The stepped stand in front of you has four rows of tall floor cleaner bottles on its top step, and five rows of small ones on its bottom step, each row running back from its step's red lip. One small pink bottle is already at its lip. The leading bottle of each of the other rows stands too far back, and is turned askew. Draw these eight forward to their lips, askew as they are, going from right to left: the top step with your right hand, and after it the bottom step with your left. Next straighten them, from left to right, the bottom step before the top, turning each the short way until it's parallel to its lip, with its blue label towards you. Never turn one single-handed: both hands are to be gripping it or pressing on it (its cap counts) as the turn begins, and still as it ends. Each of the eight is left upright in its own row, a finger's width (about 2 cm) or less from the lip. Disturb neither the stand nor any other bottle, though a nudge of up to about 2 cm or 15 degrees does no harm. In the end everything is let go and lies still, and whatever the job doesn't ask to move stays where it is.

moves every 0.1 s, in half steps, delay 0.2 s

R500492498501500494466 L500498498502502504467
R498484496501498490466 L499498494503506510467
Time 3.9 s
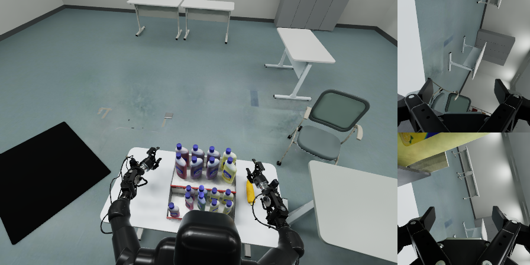C549 R588753408473512596527406520088e607725287 L442761430544528585491407535087e415720317

R497472494502498482477 L497494488506510517477
R495464492505498473494 L494490485511512523494
R491454489506496467500 L493484477513516527500
R489452487506494465500 L493482471511518529500
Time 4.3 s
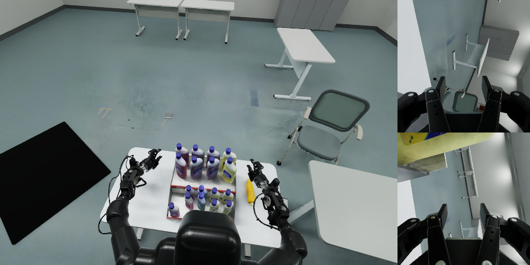C549 R588750408474514596517403519055e609723286 L442760429546529584502405532055e413719316

R487448487506494465500 L490478467513518531500
R484450486504494463500 L490474465514518533500
R480452484506494463500 L490474459513518531500
R478452486506494463500 L492470459515518531500
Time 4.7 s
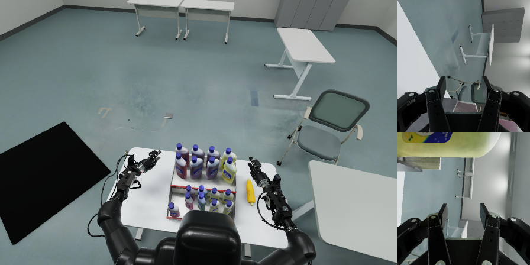C549 R585741405474517595491402515054e614717284 L442756423551532580526406522055e406714312

R474458485506492463500 L491468455513518531500
R474454485506492465500 L493468452513518531500
R474460485506494465500 L493462452515518531500
R472458485506492463500 L495462450515520531500
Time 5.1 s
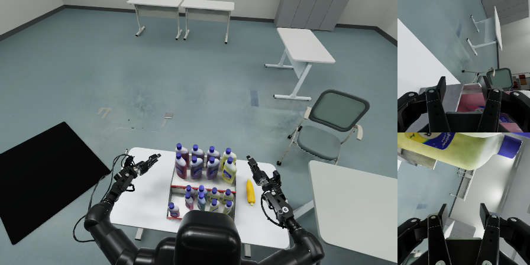C549 R580733402475520595465407511054e617710282 L442751413554537576549413507055e398706306

R468464485504492463500 L495462450515520531500
R470462485506492465500 L495462450515518531500
R466466486506492465500 L494462448515520529500
R468468485506492465500 L494462446515520529500
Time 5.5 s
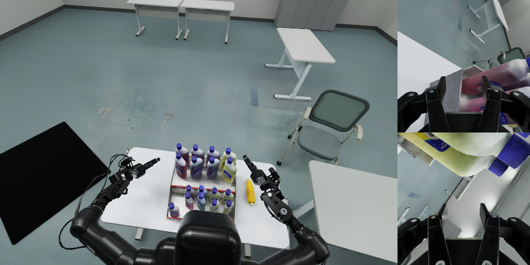C549 R575726399476524594441420505054e618703283 L442745403556541572567426490055e392698299

R464470486506490465500 L496466446513520531500
R466474486506490465500 L498466446515520531500
R464476486506490465500 L498468446515522529500
R464480486504490465500 L496472446513522529500
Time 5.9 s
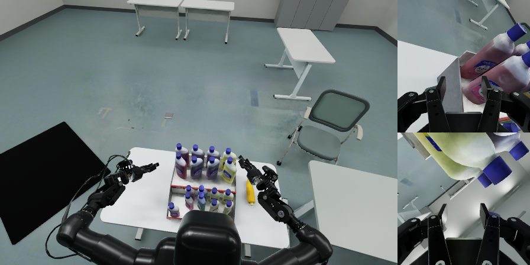C549 R569720396477527594422437498054e618698284 L442738392557547567578444472055e388690291

R464482486504488465500 L496474448513520529500
R462484486504488465500 L498474448515520529500
R464488488504488465500 L501478450515522529500
R464490488505488467500 L501484456513520525500
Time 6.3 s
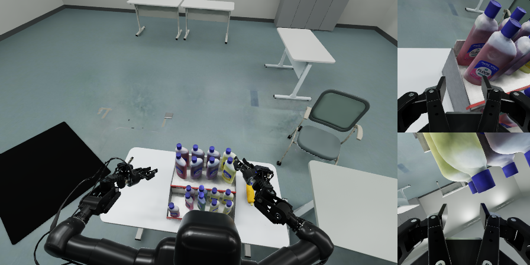C549 R562717393478530593409460491054e617694286 L443734381557552563582465454055e387683283

R477492492504494479500e493472511 L499488472508512515500
R479496494504494483500e493472511 L499492476505512513500
R483494496504492479500 L501496476508514515500
R483496494502494482500 L502496478507512513500
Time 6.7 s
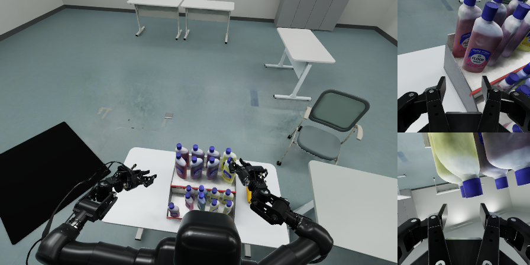C549 R557716391478532592404478484054e616690289 L443731373557557560579482442055e386679277

R485496496502496486500 L500496482505510512500
R490498497501496492500 L499494490503506506500
R492500497501496492500 L501496492503504506500
R490502497501496490500e494480505 L501500488505506510500
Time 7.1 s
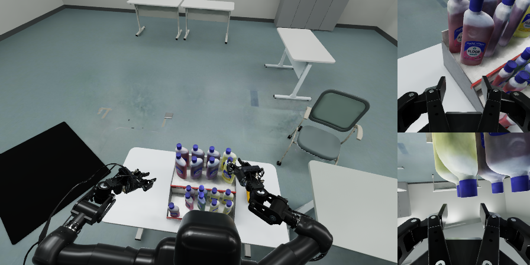C549 R554716390478533592402490481054e615688290 L443731369556559557575491435055e386678275

R488502497501494488500e493476507 L500500486505510512500
R488496497503494488500 L500500486505510510500
R492496497503496492500 L501498492503506506500
R494500499 L502498496
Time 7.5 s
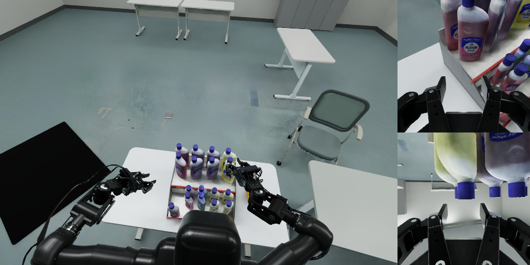C549 R553717389478534591402497478054e614685291 L443731366555561556572498431055e386677273

hold
hold
hold
hold
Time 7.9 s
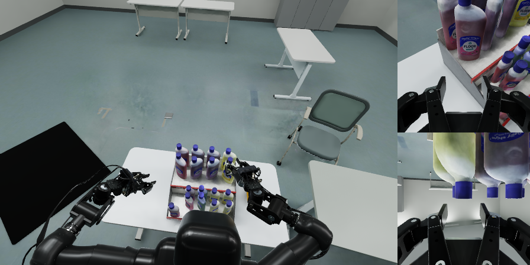C549 R552716389478534591403500477054e614685292 L443731366555562556571500430055e386677273

R497514510
R496528521
R494536521
R492534521
R494526515498500500489
R495518511498500500489e491494511
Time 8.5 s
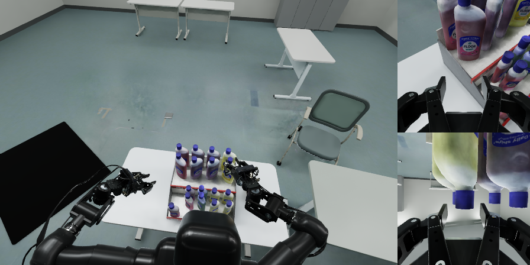C549 R551721393478534592403500477054e612687294 L443731366555562556571500429055e386677273

R499508506500500500460e495490507
R498498502500500500465
R498498500500500500478
R500498500500500500481
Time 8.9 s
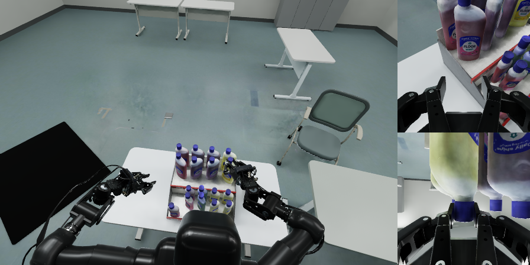C549 R551724395479535591403500477031e611687297 L443731366555562556571500429055e386677273

R500498500500500502481
R500498500500500502481
R500490500
R500480500
R498478496
R495478490
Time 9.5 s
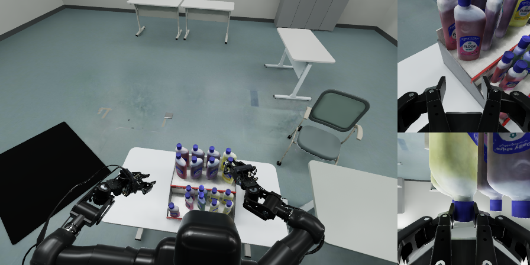C549 R551724394479536591403500477030e611686296 L443731366555562556571500429055e386677273

R494486479
R493490471
R496490480e503478492
R498490482e501476492
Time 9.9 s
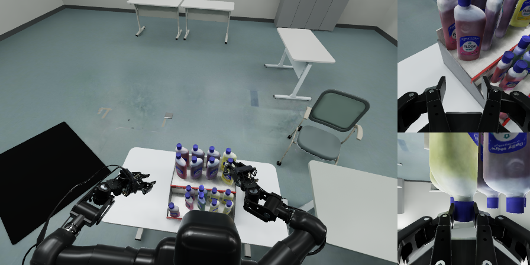C549 R550723391479536591403500477030e611685295 L443731366555562556571500429055e386677273

R496486482
R494488483
R499492490
R499496494
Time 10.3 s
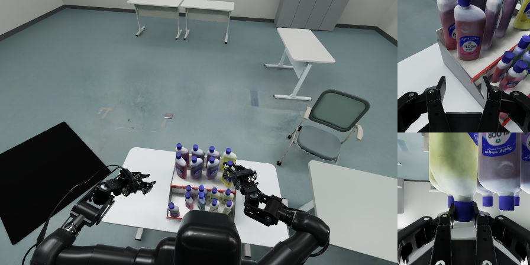C549 R549722387478536591403500477030e612682294 L443731366555562556571500429055e386677273

R499502494e496486500
R499504494e494482501
R496500498
R494500503
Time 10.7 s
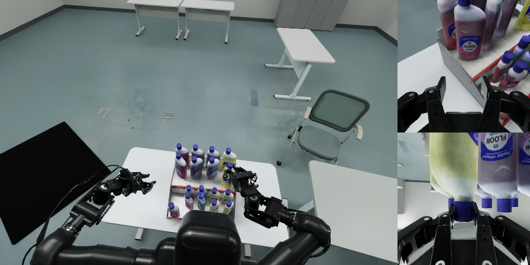C549 R549724385479536591403500478030e612681293 L443731366555562556571500429055e386677273

hold
hold
hold
hold
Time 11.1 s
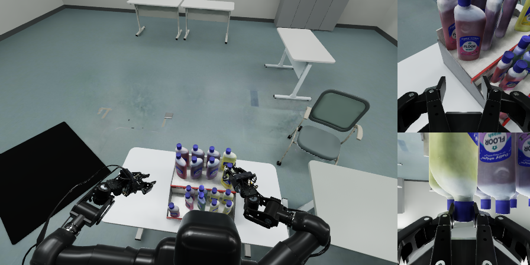C549 R549724385478535591403500477030e611681294 L443731366555562556571500429055e386677273

R500496500502500500525
R500496500502500500525
R504484485500500500519
R509472471
R504448461e508456465
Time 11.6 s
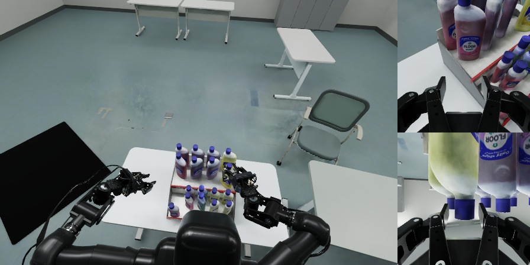C549 R549723384478534591403500477052e611680293 L443731366555562556571500429055e386677273

R497432456498502498500e498430462
R468444487
R446466520502502498500
R442484526
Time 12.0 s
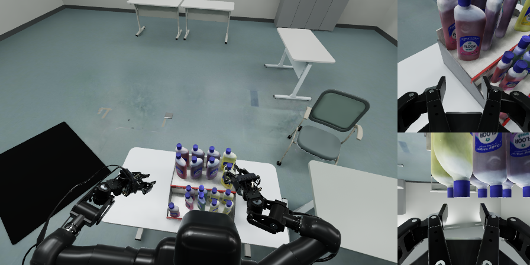C549 R548714378479536591402498478054e611671289 L443731366555562556571500429055e386677273

R443496528500500496500
R449512530498504496500e418462545
R453516527e424470538
R460510520
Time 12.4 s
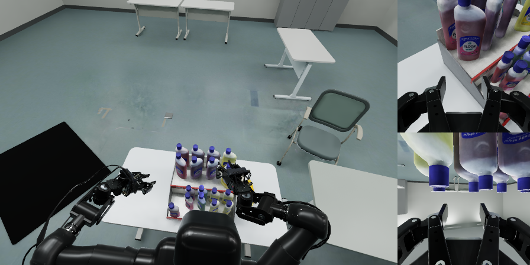C549 R538712383482537591402498481054e598660296 L443731366555562556571500429055e386677273

R471512513498502498500
R477512511
R479512508498504498500e451482511
R485512506e448476506
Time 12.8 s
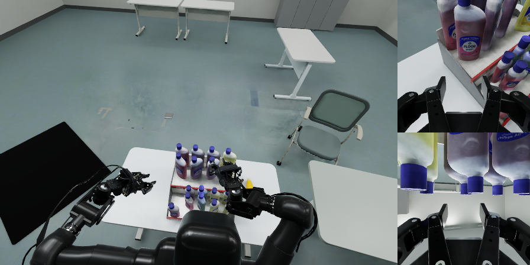C549 R531714387483537591402500482054e587656302 L443731366555562556571500429055e386677273

R482504504
R486506503500502498500
R488508505e462486502
R487508505e458482499
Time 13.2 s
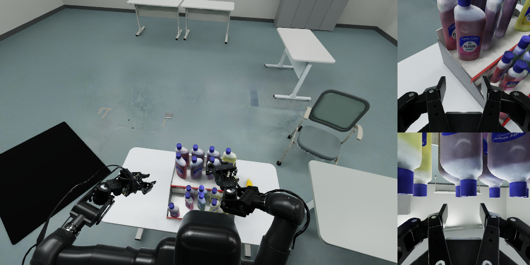C549 R528715389485538591401500484054e579654304 L443731366555562556571500429054e386677273

R490502503
hold
hold
hold
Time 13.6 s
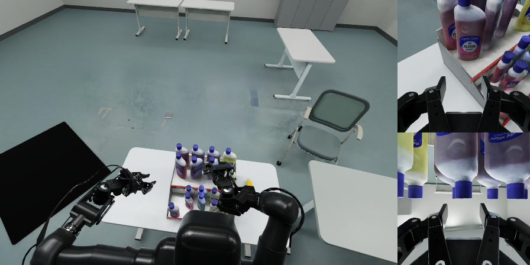C549 R525716389486538591401500484054e573652304 L443731366555562556571500429054e386677273

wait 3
R499514510
R498528518
R496536521
R496536521e464510516
R496526515498502500490e463502508
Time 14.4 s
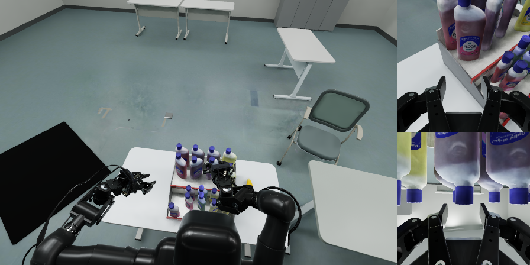C549 R525719392486538591401500485054e572654306 L443731366555562556571500429054e386677273

R495512511500500498490
R494504505502498500460
R500504500500500500465
R500504498500500500478
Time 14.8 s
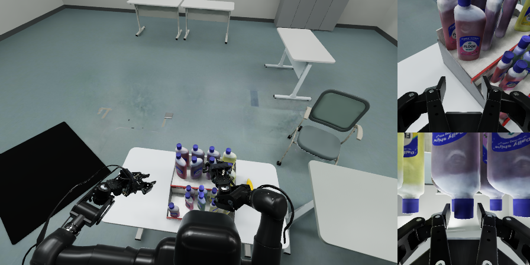C549 R525724395487538591401500486039e567655308 L443731366555562556571500429054e386677273

R500504498498500500481
R500504498498500500481
R500504500498500500481
R500494500
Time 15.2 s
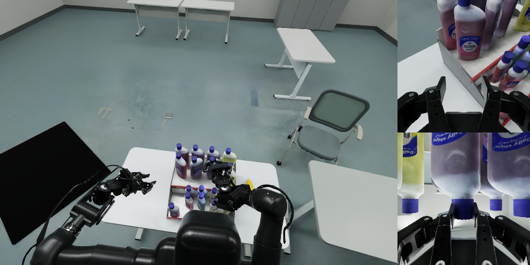C549 R525724395487538592401500486030e567655308 L443731366555562556571500429054e386677273

R500484498
R499482492e488480485
R497482486e484478484
R491482473
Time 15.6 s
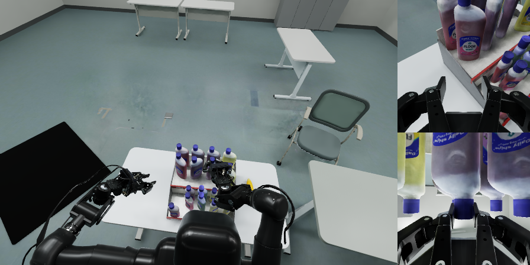C549 R525723394487540591401500486030e567654307 L443731366555562556571500429054e386677273

R490486463
R493488473
R494486481
R494486481e480482484
